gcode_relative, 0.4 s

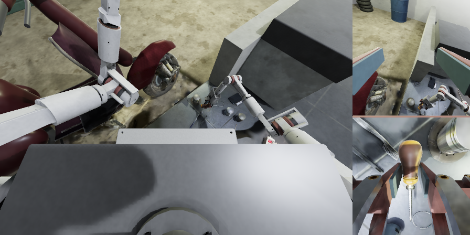R 577 -241 62, -2 19 -98, 99 10 0, 26. L 721 -57 766, 70 -57 -44, -55 -82 18, 78. Base. Camera 117 1 947, 37 0 -93, 0 -100 0

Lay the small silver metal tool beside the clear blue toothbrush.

T1 G91 G1 X-61.7 Y116.3 Z-7.3 A0.9 B0.3 C33.1 S0.0
